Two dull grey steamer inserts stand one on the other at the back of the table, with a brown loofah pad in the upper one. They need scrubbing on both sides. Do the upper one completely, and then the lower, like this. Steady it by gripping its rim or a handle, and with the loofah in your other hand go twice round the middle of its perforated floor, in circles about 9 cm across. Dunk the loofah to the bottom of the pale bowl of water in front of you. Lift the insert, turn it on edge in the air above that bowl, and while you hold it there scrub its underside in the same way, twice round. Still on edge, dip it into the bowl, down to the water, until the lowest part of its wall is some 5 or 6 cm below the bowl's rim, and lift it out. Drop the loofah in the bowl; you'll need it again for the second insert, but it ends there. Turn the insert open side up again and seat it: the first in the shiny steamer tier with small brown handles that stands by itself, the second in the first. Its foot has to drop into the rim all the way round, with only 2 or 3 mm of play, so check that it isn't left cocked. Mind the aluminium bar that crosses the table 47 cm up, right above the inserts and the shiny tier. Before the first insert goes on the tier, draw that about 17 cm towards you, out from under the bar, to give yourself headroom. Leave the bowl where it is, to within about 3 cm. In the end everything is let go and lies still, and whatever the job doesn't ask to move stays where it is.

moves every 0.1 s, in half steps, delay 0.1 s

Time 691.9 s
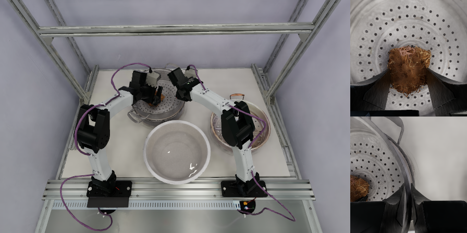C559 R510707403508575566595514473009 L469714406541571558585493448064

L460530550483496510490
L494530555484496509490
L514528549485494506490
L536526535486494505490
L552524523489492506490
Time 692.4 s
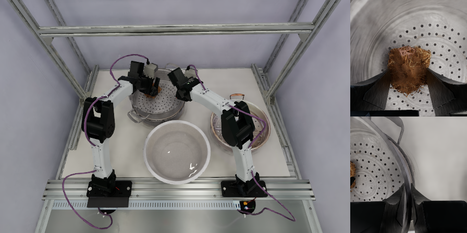C559 R510707403508575566595514473009 L467714421539572558586494450064

L570524493488494504490
L580526470488498504490
L554526462485498504490
L535512456484498505490
L516502455484498505490
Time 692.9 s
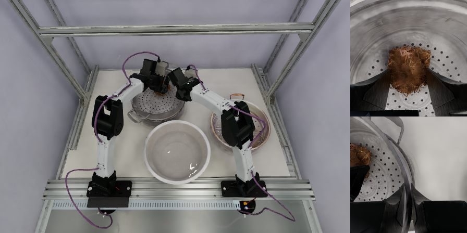C559 R510707403508575566595514473009 L480714423539572558586494449064

L508498457485498506490
L502486469489498506490
L501476474492498503490
L500468480494498502490
L498466484
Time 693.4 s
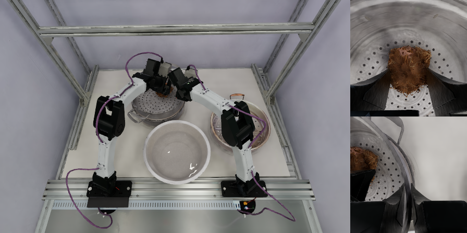C559 R510707403508575566595514473009 L483713420538575555586493449064

L498462487
L499464488498498501490
L498466487
L499466486500498500490
L499472486
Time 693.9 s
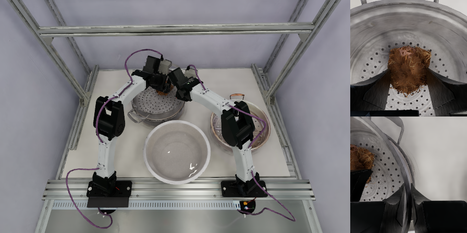C559 R510707403508575566595514473009 L483709420538574555586493449064

L499474486
L499476486
L498474487
L498474487
L498474487
L499474488
L498472491
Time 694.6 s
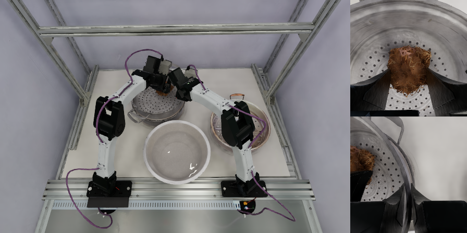C559 R510707403508575566595514473009 L483710419538575554586493450064

L499472496
L498478501
L498492501
L498506501
L498512501
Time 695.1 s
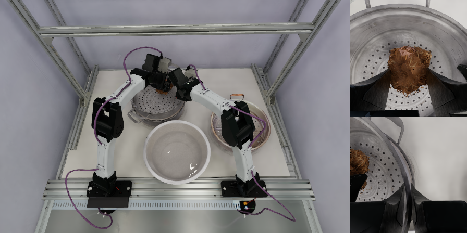C559 R510707403508575566595514473009 L483705418538574556586493450064

L498512501
L500512500
L500512500
L498512501
L500512500
L498512501
L498512501
L498510501
L500510500
L500510500
L500510500
L498510501
L500510500
L493490488
L488468477
L470438453498504501490
L453408428
L442382399502510499490
L450392420505508496490
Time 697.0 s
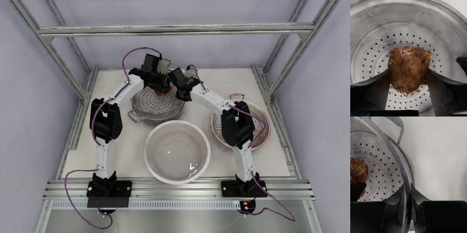C559 R510707403508575566595514473009 L481702413537576553586493450065

L447402412504512495490
L461436412500514497490
L467468392494518502490
L476466388496518501490
L487466415499516498490
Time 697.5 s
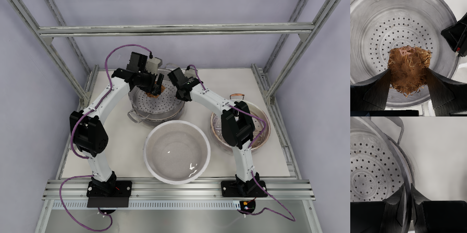C559 R510707403508575566595514473009 L473687398541575553584492446065

L499466416502516499490
L511476412502518499490
L518488394500520500490
L517488412500518500490
L519488416503516500490
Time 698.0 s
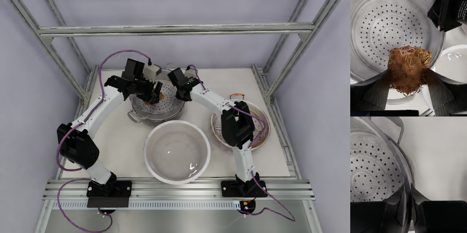C559 R510707403508575566595514473009 L473683384544575549580492440065

L523494418503516500490
L529508406502518503490
L525502426503514500490
L524500432506512501490
L525506436506508501490
